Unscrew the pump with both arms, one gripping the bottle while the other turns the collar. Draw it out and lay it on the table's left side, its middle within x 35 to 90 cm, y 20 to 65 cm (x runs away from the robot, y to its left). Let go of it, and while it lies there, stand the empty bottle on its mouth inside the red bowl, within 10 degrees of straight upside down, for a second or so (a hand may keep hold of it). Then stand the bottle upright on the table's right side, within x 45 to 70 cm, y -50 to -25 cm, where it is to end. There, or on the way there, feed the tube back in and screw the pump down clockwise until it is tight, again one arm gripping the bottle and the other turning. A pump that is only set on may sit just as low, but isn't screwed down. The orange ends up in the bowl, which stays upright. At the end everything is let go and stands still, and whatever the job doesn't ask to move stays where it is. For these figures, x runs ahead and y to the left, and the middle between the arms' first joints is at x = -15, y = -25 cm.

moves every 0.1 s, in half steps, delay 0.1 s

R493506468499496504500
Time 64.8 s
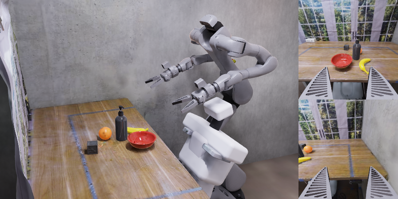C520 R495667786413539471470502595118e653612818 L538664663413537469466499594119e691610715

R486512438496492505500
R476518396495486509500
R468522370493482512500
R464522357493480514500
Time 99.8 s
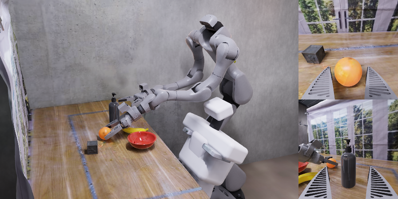C520 R456681727430501428428500570118e595658814 L431702654417552479476500597105e584652688

R501494503 L498496495
R499492502 L498496495
R497492501 L499496497
R497492503
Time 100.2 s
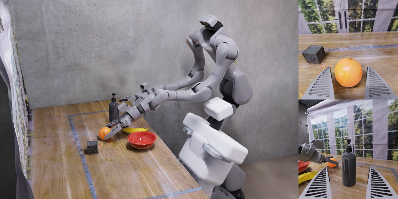C520 R457681728430502428428500570118e596658815 L430702654417552479476500597105e584652688

R497494501
R498496499
hold
hold
L500500500500500500460
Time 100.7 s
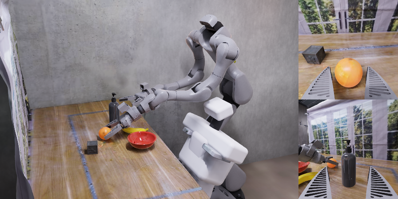C520 R457680728430501428428500570118e596658815 L430702653417552479476500597105e584652688

L500500500500500500460
L500500500500500500460
L500500500500500500460
L500500500500500500460
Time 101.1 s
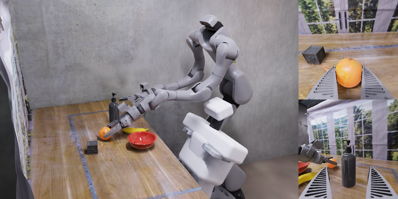C520 R457680728430501428428500570118e596658815 L430702653417552479476500597076e584652688

L500500500500500500460
L503478497
L508454496
L522430493
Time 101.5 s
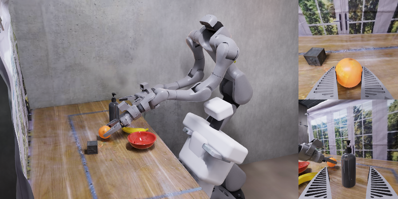C520 R457680728430501428428500570118e596658815 L430698653416551479475500597076e584652688

L534416489e512504483
L568436471499494497490e540514485
L599466455499488497490
L618500451501486496490
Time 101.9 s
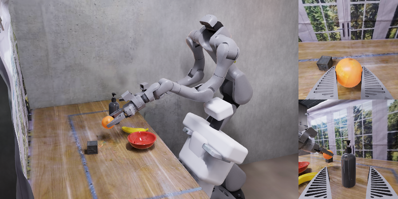C520 R457680728430501428428500570118e596658815 L439682649417550477473500596076e589654687

L622514450501484496490
L623522453501484496490
L624522451502486494490
L624522451502486494490e588512510
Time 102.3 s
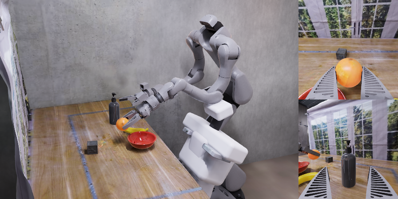C520 R457680728430501428428500570118e596658815 L461682640420551469464500593076e604658690

L621520452501486496490
L602520460499488496490
L580518472501490496490
L545514487501494496490
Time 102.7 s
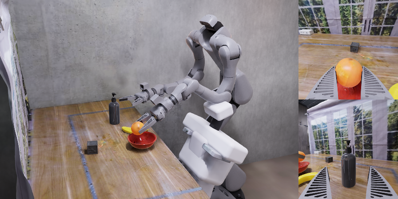C520 R457680728430501428428500570118e596658815 L481684630423552462455500590076e618660693

L520512499
L506508502
L504506501
L504506501
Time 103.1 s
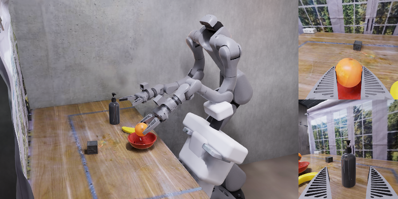C520 R457680728430501428428500570118e596658815 L485684629424552461454500589076e621660694

L504506501
L502504501
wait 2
L502520501
L502538501
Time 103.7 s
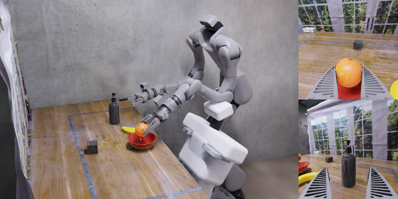C520 R457680728430501428428500570118e596658815 L485686629425553461454500589076e621660694

L504560501
L504572499
L502556501
L502534501e518498492
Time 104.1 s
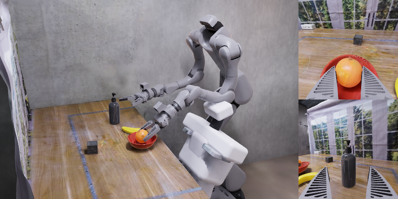C520 R457680728430501428428500570118e596658815 L486696630425553461454501589076e624660696

L499512497e513498488
L501504496
hold
hold
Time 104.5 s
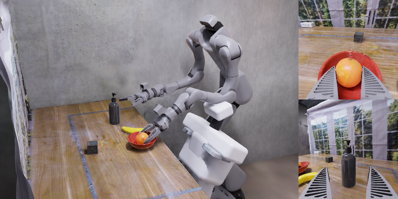C520 R457680728430501428428500570118e596658815 L486700630425554461454501589076e626660695

hold
L498498499499500502515
L500498500499500502515
L507484505500500500514
L514468507
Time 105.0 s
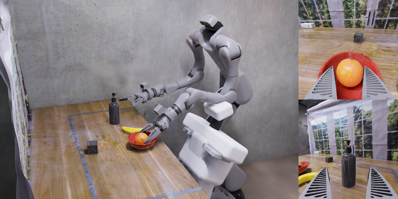C520 R457680728430501428428500570118e596658815 L486699630425553461454500589087e627660695

L525446513499500502500
L534434517
L548416526493502512500e568488518
L557402529487500523500e607476539
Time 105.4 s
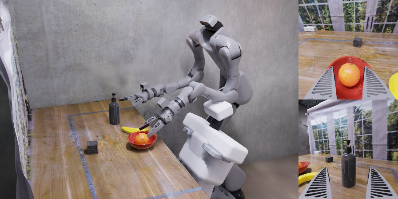C520 R457680728430501428428500570118e596658815 L491687632423550460454500589089e631659697

L556418527487500525500
L547436523490500522500
L529470515494500511500
L512492509
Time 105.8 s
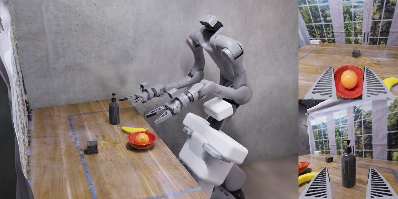C520 R457680728430501428428500570118e596658815 L500671637417535457454500589089e648655704

hold
L501496498
L501496498
L501496498
hold
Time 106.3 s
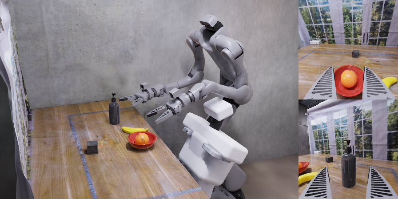C520 R457680728430501428428500570118e596658815 L501671638416534457454500589089e650654705

hold
hold
hold
hold
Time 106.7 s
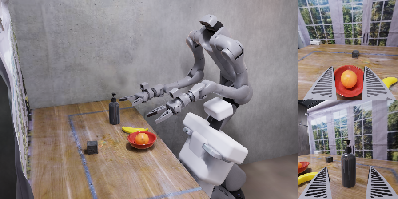C520 R457680728430501428428500570118e596658815 L501671638416534457454500589089e650654705

hold
hold
hold
hold
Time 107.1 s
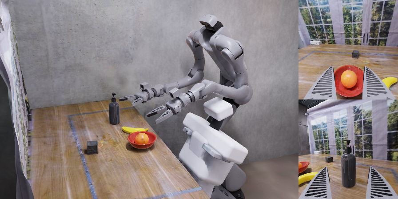C520 R457680728430501428428500570118e596658815 L501671638417534457454500589089e650654705

hold
hold
hold
hold
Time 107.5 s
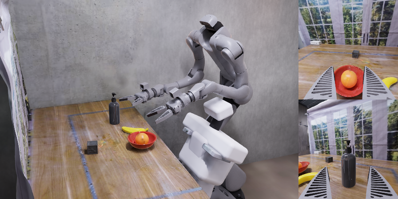C520 R457680728430501428428500570118e596658815 L501671638417534457454500589089e650654705

done
